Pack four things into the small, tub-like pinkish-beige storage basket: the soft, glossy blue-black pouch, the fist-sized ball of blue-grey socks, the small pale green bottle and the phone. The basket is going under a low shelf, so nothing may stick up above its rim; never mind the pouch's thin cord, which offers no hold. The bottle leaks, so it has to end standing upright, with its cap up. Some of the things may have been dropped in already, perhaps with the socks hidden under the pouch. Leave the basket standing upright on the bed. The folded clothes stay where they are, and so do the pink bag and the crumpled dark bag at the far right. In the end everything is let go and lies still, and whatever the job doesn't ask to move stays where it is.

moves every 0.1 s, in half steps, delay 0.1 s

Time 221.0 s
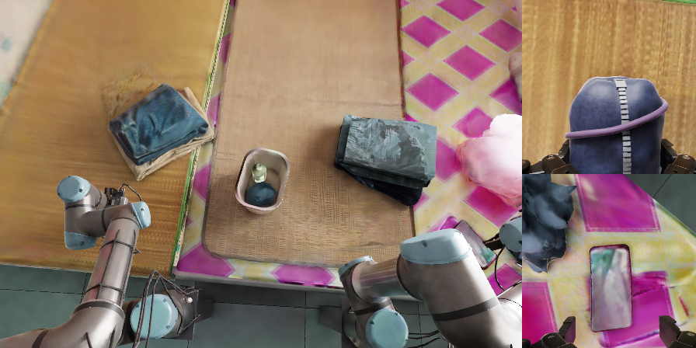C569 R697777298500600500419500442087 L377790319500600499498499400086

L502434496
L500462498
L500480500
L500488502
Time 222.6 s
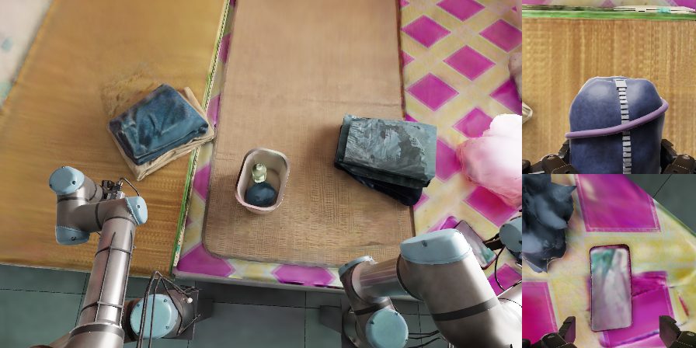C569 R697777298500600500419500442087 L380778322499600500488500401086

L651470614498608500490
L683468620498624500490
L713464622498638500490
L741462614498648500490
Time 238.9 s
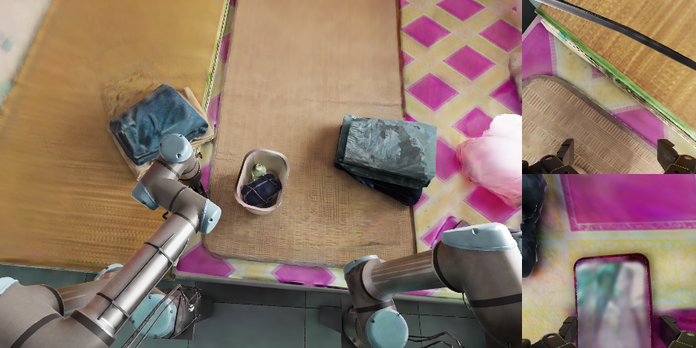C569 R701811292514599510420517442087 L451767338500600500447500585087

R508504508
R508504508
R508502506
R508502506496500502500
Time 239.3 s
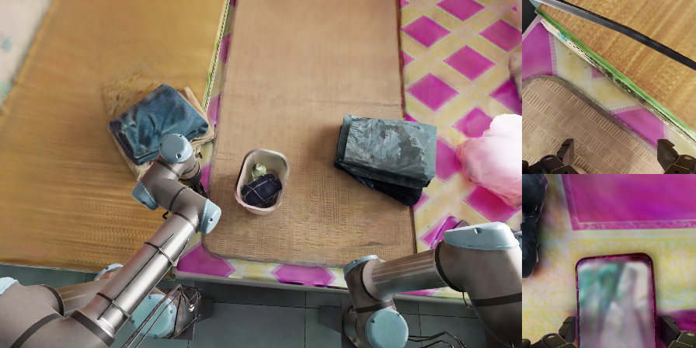C569 R702812293514599511420517442087 L451767338500600500447500585087

R506504504494500506500
R504506504492500508500
R504506504493500510500
R502506502491500511500
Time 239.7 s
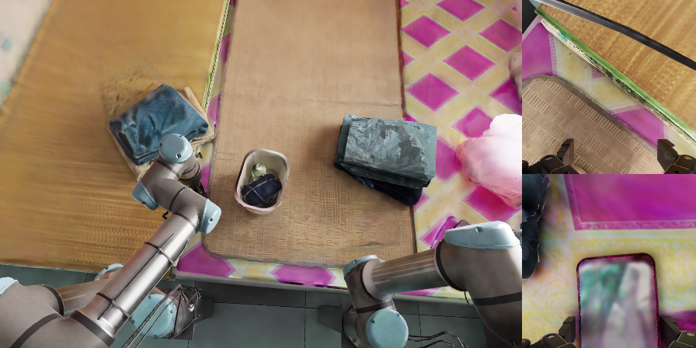C569 R702812293512599509420515442087 L451767338500600500447500585087

R502506502491500513500
R502506502491500513500
R502506502493500510500
R502506502493500510500
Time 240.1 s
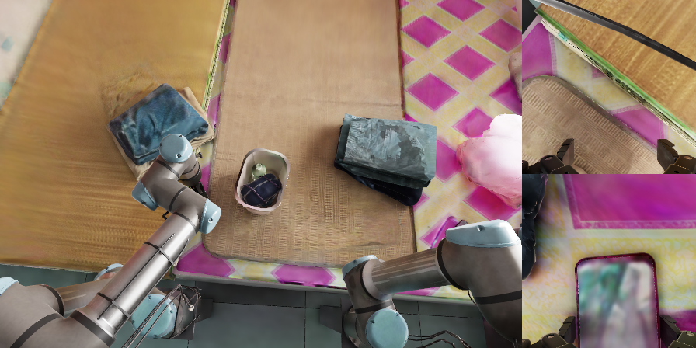C569 R702813293507600505419508441087 L451767338500600500447500585087

R500506502491500511500
R500508502491500513500
R500506502492500508500
R500504502494500506500
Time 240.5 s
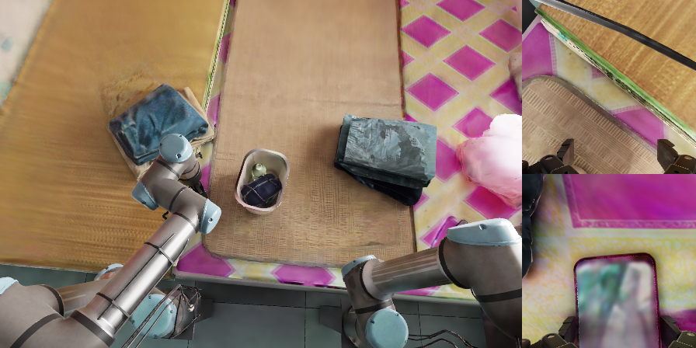C569 R702814293502600502419503441087 L451767338500600500447500585087

hold
hold
hold
hold
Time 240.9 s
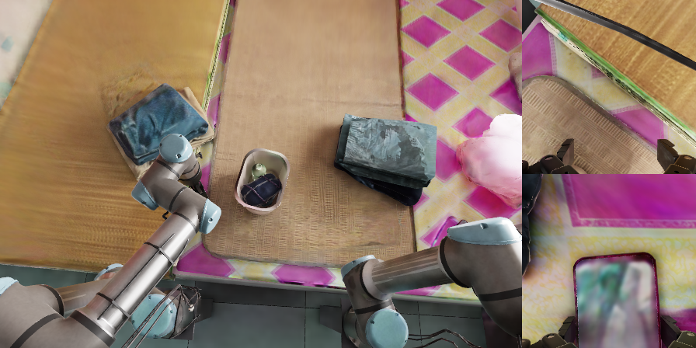C569 R702814293500600500419500441087 L451767338500600500447500585087

hold
hold
R502498500500500500460
R500496500500500500460
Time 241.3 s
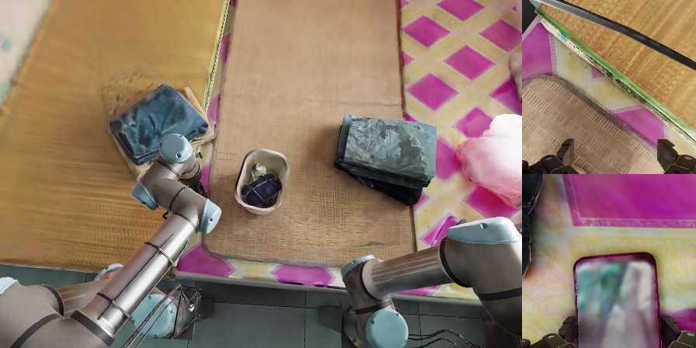C569 R702814294500600500419500441087 L451767338500600500447500585087

R500494500500500500460
R500490498
R500484500502500500460
R502480500502500500460
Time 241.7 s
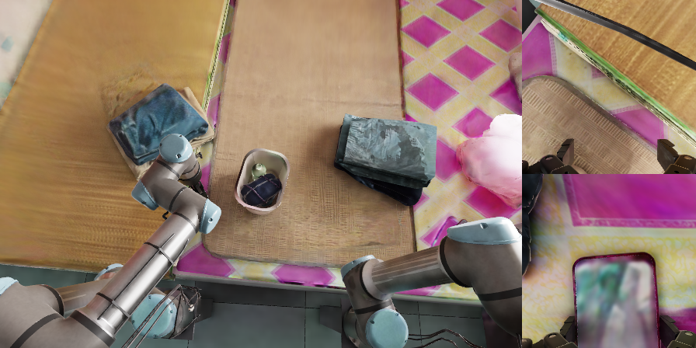C569 R702814294499600499419499441086 L451767338500600500447500585087

R502482500502500500460
R502486500
R502490498
R502494498
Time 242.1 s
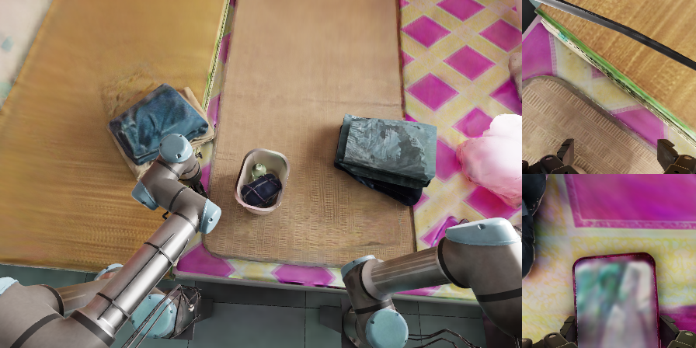C569 R702812294499600500419499441086 L451767338500600500447500585087

R502496498
hold
hold
hold
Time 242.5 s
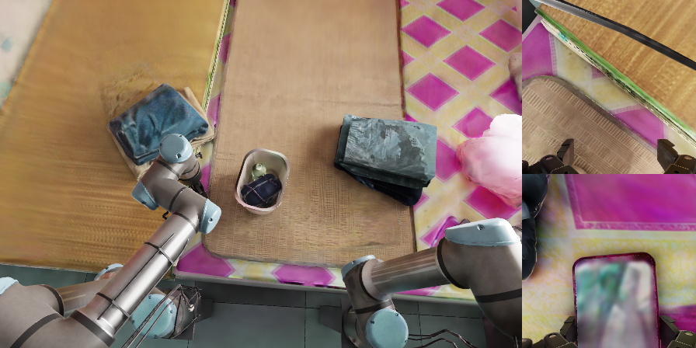C569 R703812293500600500419500441086 L451767338500600500447500585087

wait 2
R494484504
R479440513
R455382525
R428324532
R402288534
R389286528
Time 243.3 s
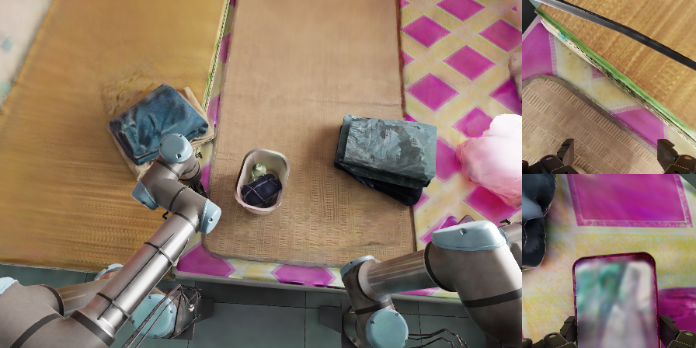C569 R698800296500600500419500441086 L451767338500600500447500585087

R399320520
R425376512
R450424507
R472460504
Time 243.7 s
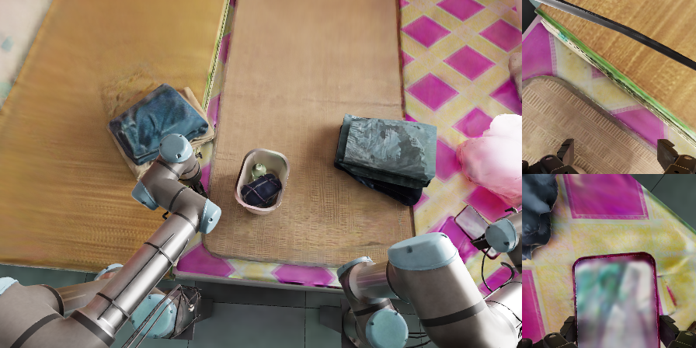C569 R687778298500600500419500441086 L451767338500600500447500585087

R486482501
R492492500
R496496500
hold
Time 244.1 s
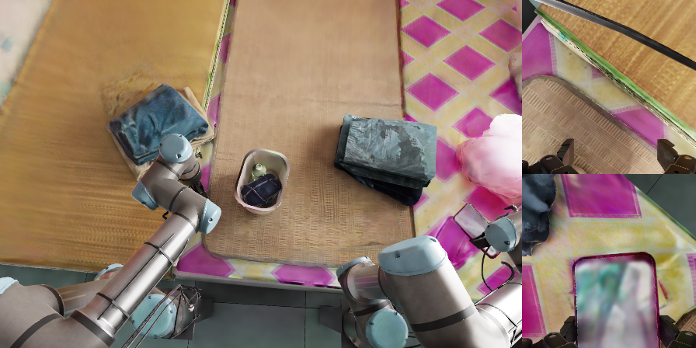C569 R685774299500600500419500441086 L451767338500600500447500585087

hold
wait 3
R498500506500498500490
R489498525500490500490
R473496554500478500490
